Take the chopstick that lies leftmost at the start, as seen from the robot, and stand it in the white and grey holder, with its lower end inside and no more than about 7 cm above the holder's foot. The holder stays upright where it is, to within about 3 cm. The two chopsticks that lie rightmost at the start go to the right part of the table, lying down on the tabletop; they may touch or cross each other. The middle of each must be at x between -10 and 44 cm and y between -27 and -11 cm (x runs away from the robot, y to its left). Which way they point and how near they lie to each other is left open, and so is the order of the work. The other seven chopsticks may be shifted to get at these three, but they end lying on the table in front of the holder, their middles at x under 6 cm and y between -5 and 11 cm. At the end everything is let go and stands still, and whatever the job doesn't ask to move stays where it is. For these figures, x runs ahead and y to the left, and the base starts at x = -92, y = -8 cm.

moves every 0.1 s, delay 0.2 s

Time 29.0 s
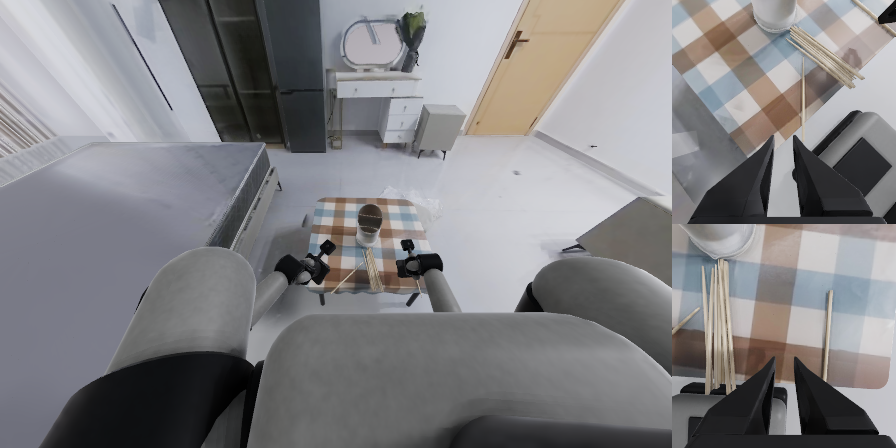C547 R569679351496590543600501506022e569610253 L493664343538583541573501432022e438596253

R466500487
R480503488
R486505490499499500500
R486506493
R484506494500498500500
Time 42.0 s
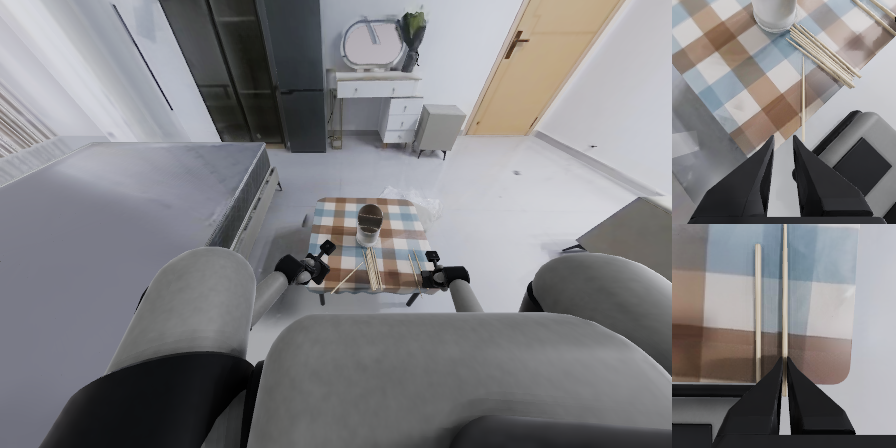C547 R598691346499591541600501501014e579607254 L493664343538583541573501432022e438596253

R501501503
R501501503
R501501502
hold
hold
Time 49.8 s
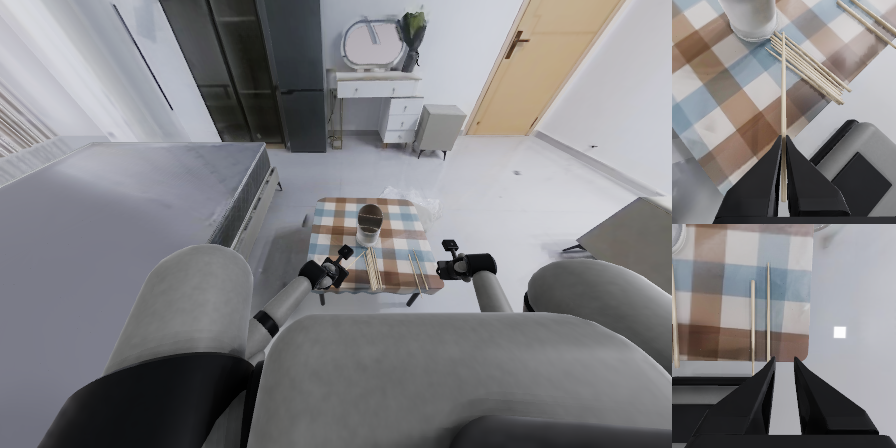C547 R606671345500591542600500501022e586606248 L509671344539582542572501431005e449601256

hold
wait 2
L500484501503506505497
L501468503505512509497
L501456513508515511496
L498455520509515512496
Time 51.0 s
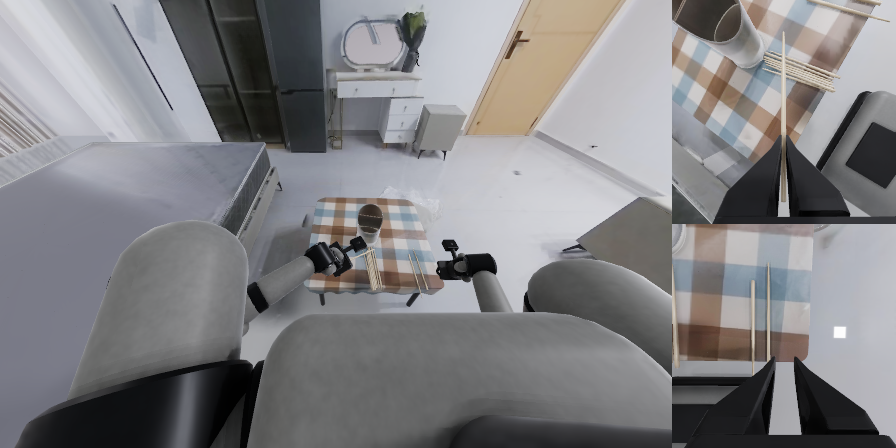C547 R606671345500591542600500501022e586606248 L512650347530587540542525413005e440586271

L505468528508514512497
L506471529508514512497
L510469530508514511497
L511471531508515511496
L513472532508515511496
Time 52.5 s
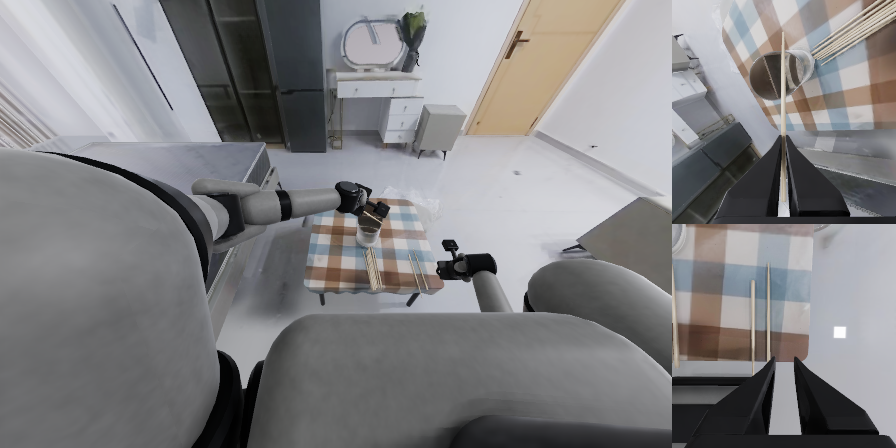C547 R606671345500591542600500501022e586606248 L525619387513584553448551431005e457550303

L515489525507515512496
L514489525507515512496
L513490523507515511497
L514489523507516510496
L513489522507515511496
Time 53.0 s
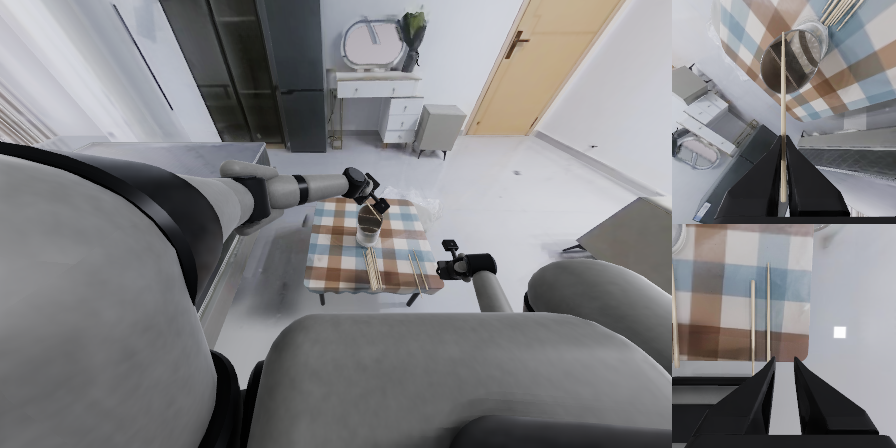C547 R606671345500591542600500501022e586606248 L530616399509580559423543453005e468546307

L512490518507513510497
L512492511504510506496
L510494509504509506497
L506495510505509507496
L507495509504509506496
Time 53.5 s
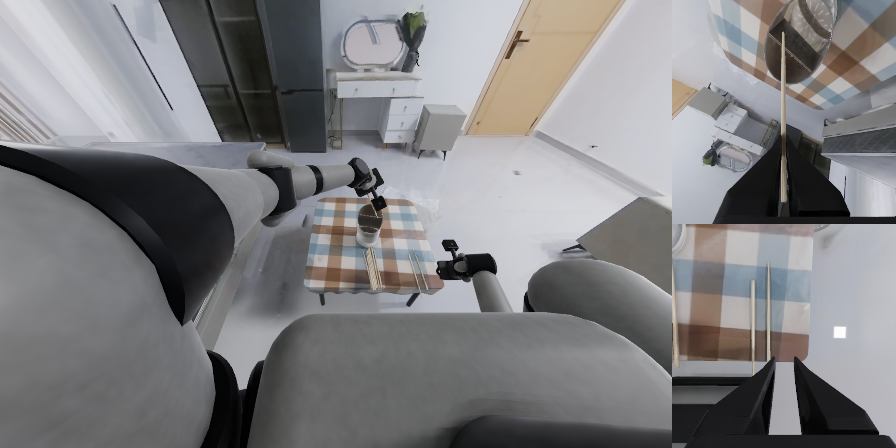C547 R606671345500591542600500501022e586606248 L533614407510577564409533474005e478543309

L507494506503506504496
L507494506504508506497
L507496507505511508496
L505496507504509507497
L506495505505511508496
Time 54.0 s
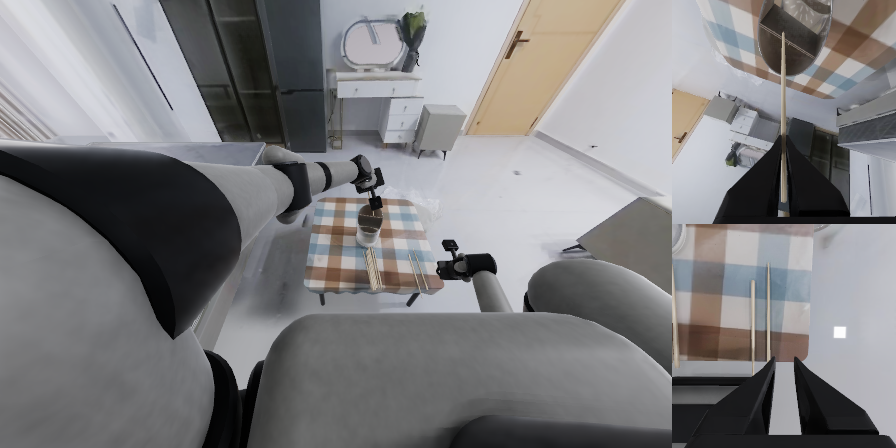C547 R606671345500591542600500501022e586606248 L534613411510574567403523490005e484542309

L507495504506514510497
L505497502504509507497
L503498500501503502497
L503498500
L503498500
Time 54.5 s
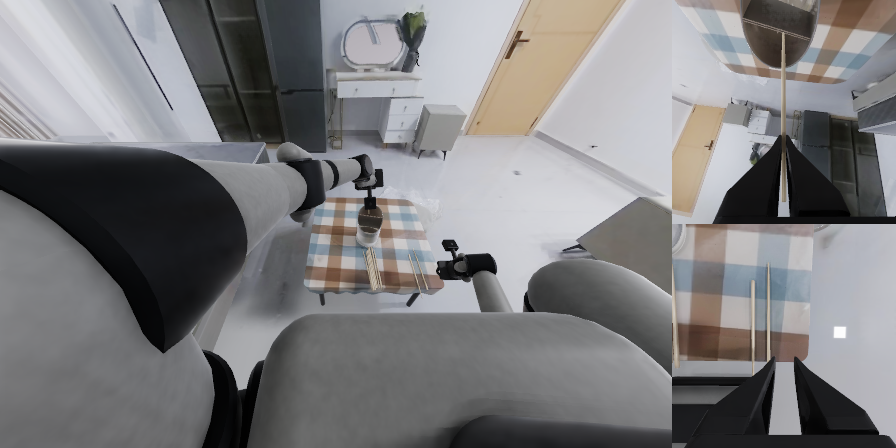C547 R606671345500591542600500501022e586606248 L535612412512571570401513504005e488541309

L502498500
L502498500
L502499500
hold
hold
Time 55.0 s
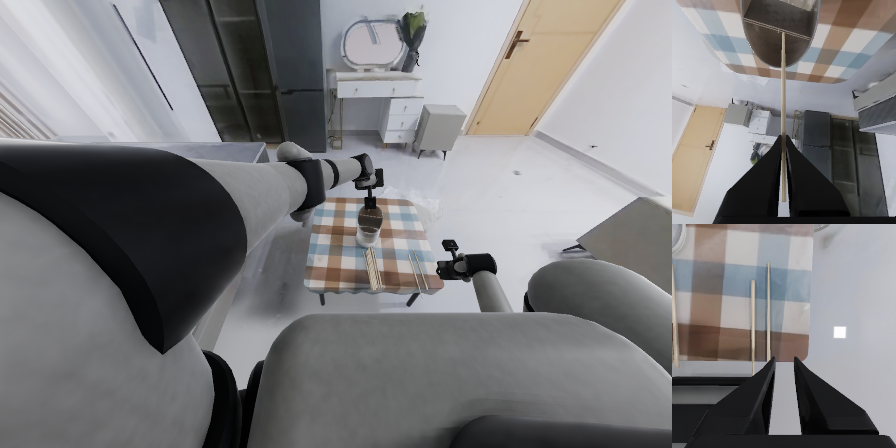C547 R606671345500591542600500501022e586606248 L535612412513571570401513505005e488541309

hold
L502508499
L502516498
L502527497
L499536496
L502540493
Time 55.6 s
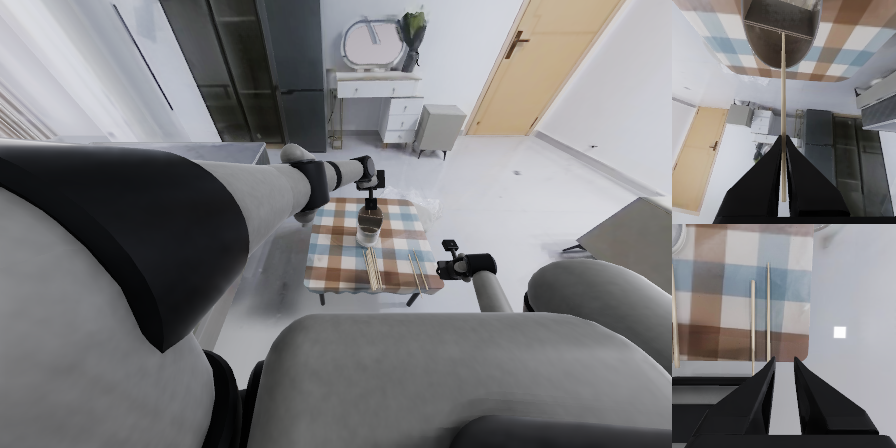C547 R606671345500591542600500501022e586606248 L536616412513570570401512507005e490543309

L506541491
L505529493
L504531492
L504533493
L505528492
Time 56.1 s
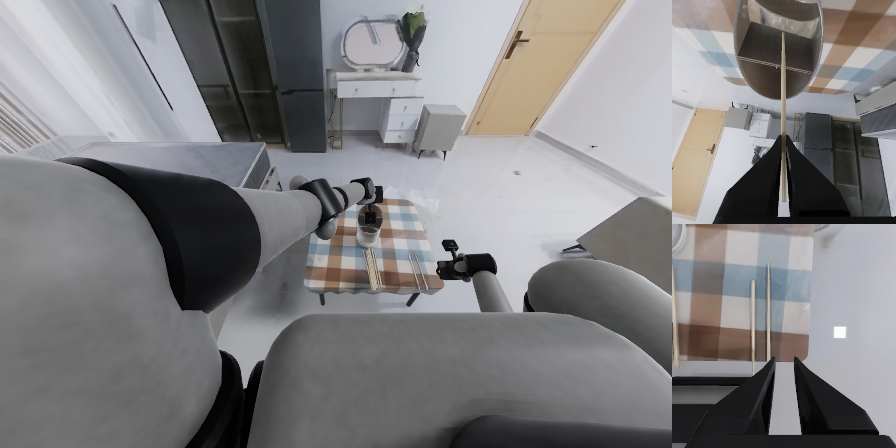C547 R606671345500591542600500501022e586606248 L537630411512570571401512506005e494554308

L505532488
L504525494
R500503500 L504522498
R499505499 L502516498
R499502500 L501517497
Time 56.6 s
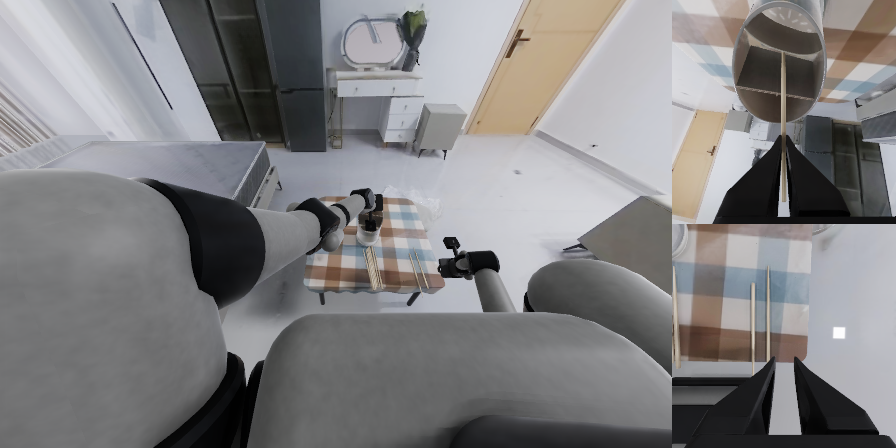C545 R607666348501591542600500499022e585604250 L540636412514570570401513508005e492560311

R499498500 L501514498
R500497501 L501514498
L501514498
L501511498
R500498500 L501511498
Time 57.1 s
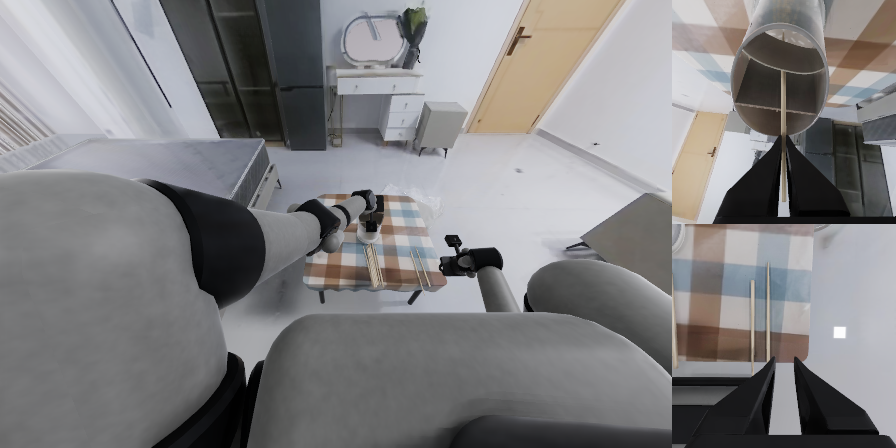C546 R603662347500591542600500500022e583604249 L536637409513571570401512507005e489561308

L501511498
L500511498
L500508498
L500505499
L500503500
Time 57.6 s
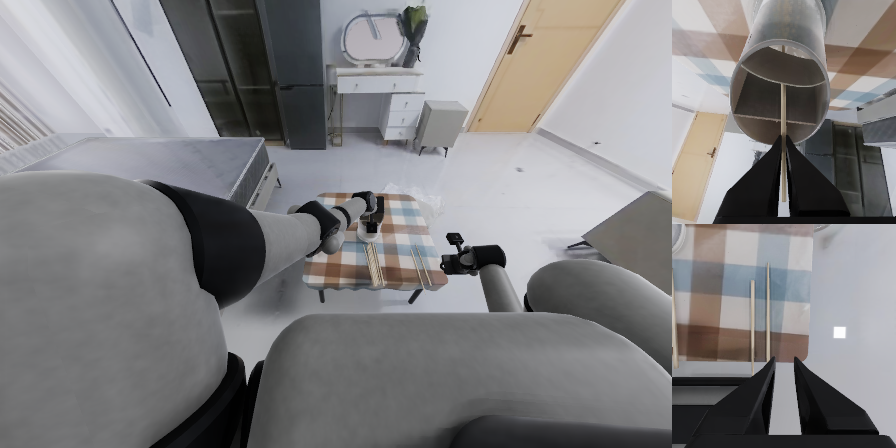C546 R604663347500591542600500501022e585606249 L537641408513571570401512506005e490564308

L500503500
L499504500
L498505500
L498504500
L499502500
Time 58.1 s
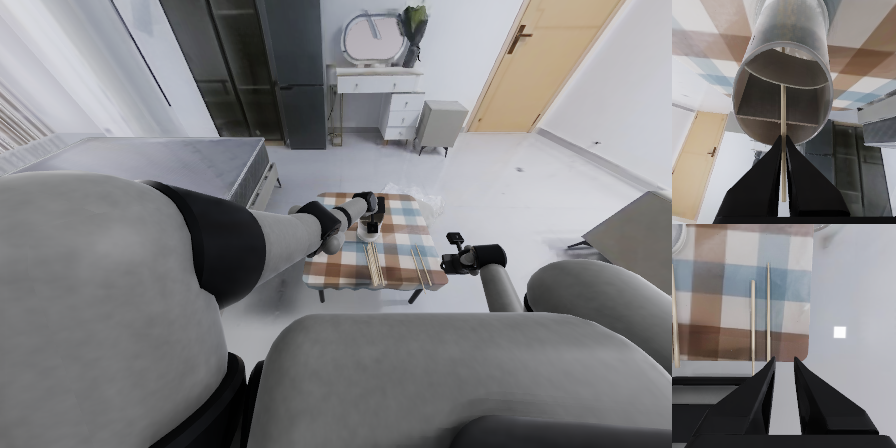C546 R604662347500591542600500501022e585606249 L538641408513570570401513506005e491564308

hold
hold
L500502499
hold
hold
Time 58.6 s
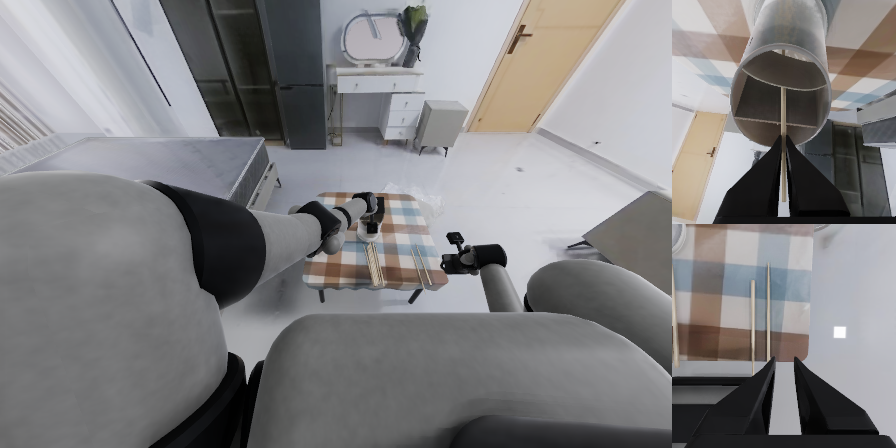C546 R604662347500591542600500501022e585606249 L538641408514570570401513506005e491564308

hold
hold
L500501500500500500532
L499501501500500500532
L500501501500500500524
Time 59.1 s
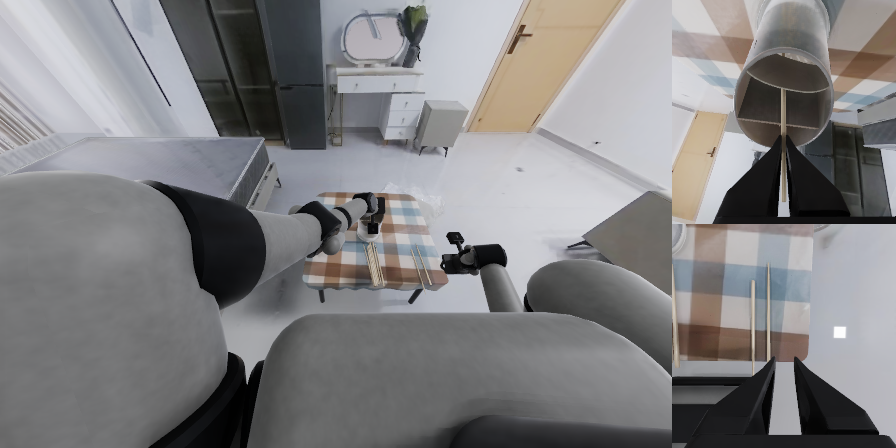C546 R604662347500591542600500501022e585606249 L538641408514571570401513506013e491564308

L500501500500500501506
hold
hold
hold
L499493495
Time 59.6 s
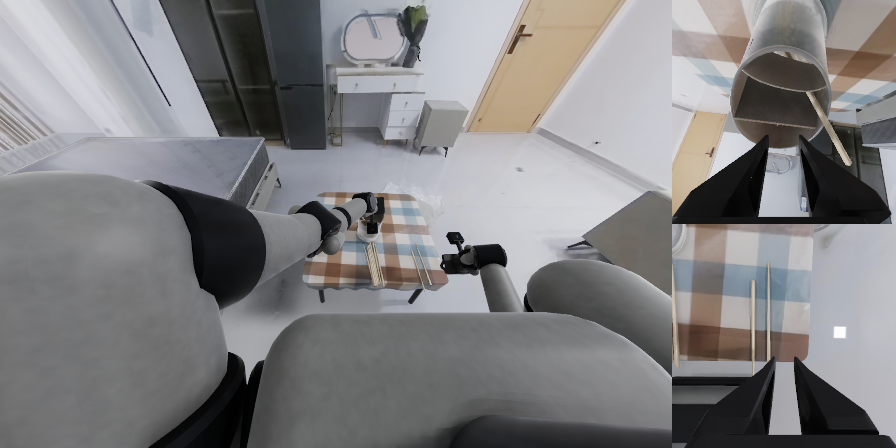C546 R604662347500591542600500501022e585606249 L538641408513571570401513506036e489564308

L499485491
L491471491
L482465491
L476471485
L473474482
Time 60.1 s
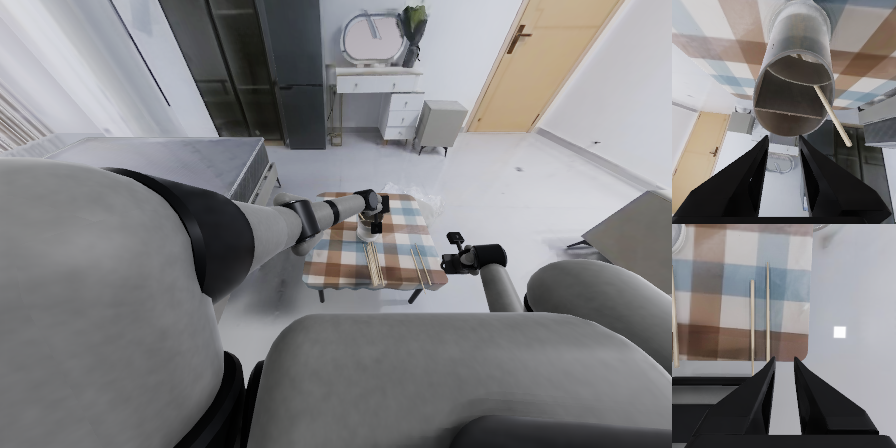C546 R604662347500591542600500501022e585606249 L539632402514571569401513507036e477560308

L472479484
L475483486
L485492492
L495498498
hold
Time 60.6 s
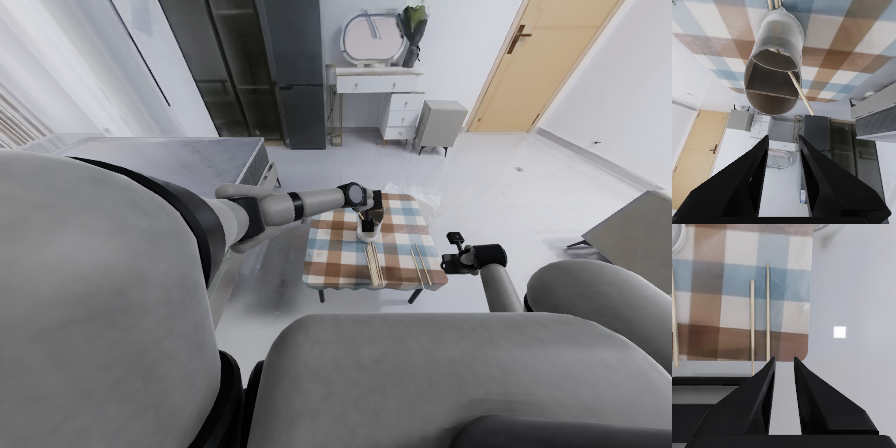C546 R604662347500591542600500501022e585606249 L528622394513571570401512506036e458556306

L502500499
L502500499
hold
hold
hold
hold
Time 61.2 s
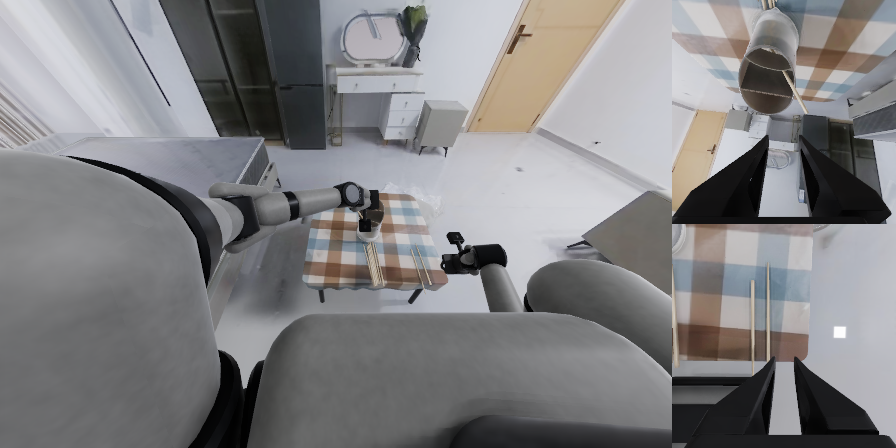C546 R604662347500591542600500501022e585606249 L527622395513571570401512506036e456555306

hold
hold
hold
hold
hold
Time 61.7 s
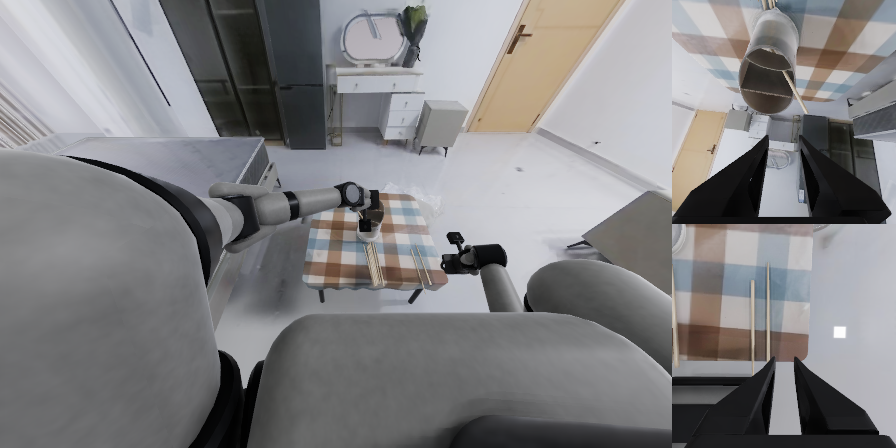C546 R604662347500591542600500501022e585606249 L527622394513571569401512505036e456555306

hold
hold
hold
hold
hold
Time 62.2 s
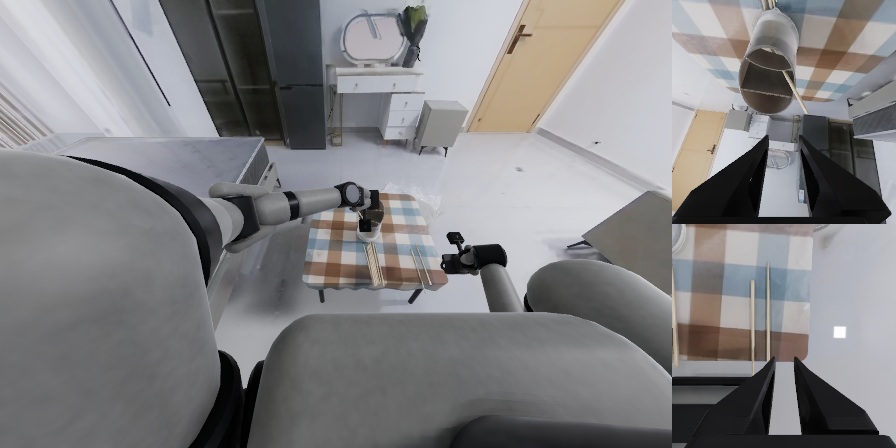C546 R604662347500591542600500501022e585606249 L527622394513571569401512505036e456555306

done
